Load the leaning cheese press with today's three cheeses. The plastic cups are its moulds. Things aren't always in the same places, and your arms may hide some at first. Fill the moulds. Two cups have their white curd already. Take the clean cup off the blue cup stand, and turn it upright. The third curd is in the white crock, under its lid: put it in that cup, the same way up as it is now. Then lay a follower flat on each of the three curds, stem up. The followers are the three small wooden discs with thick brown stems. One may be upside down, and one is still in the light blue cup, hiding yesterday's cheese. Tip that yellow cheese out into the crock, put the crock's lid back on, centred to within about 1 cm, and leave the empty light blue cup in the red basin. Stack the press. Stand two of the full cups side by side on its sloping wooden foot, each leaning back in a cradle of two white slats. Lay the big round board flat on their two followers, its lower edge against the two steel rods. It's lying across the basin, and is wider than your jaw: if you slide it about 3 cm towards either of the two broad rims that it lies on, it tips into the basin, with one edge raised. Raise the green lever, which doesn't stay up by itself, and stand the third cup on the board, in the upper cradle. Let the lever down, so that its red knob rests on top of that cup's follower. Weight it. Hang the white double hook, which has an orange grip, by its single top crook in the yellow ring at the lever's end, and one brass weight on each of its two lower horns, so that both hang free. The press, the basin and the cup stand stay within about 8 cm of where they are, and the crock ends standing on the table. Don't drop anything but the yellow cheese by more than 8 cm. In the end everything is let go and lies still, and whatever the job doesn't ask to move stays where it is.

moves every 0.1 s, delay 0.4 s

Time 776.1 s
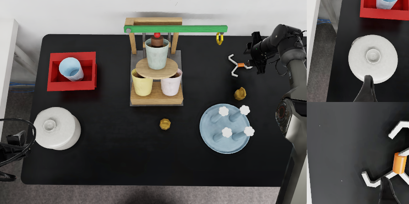C574 R590701348491598520509521403033 L418636271495583555600501507057

R496501494497499501500
R496501493497499501500
R496501493497499501500
R497501493497500501500
R496501493497500501500
R496501492496500501500
R496501492496500501500
R496510495497499501500
R495518498497499501500
R496517497497499501500
R495518498
R495515500
R495512502
R494511502
R494510501
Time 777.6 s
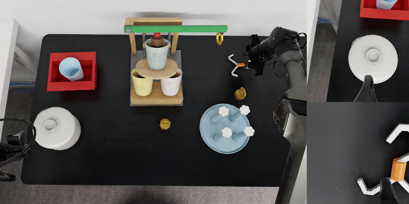C574 R590705348491598518508519402033 L418636271495583555600501507057

R494509501
R495507500
R495507501
R495507501
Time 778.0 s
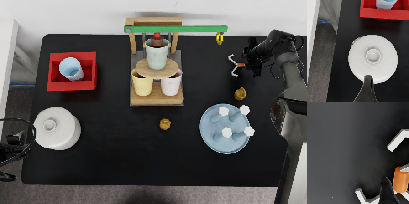C574 R590710348491598518508518402033 L418636271495583555600501507057

R494507501
R494505499
R494502499
R494501499
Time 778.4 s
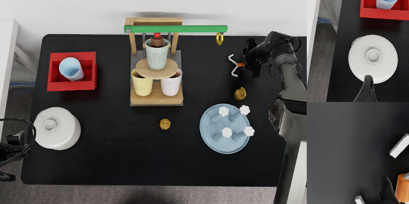C574 R590712349491598518508519402033 L418636271495583555600501507057

R494501498
R494501498
R494501498
R494501498
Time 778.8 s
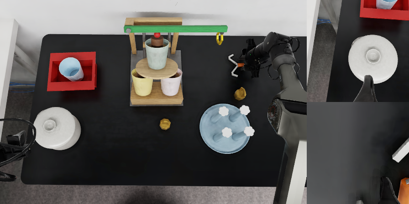C574 R590714349491598518508519402033 L418636271495583555600501507057

R494501498
R494501498
R494501498
R494501498
R494501497
R494501497
R494501497
R494502497
R494502497
R494501497
R494501497
R494502497
R494501497
R494501497
R494502497
R494502497
R494501497
R494501497
R494501497
R494501497
R494501497
R494502497
R494501497
R496501497
R497501497
R498501497
R498501497
R498502497
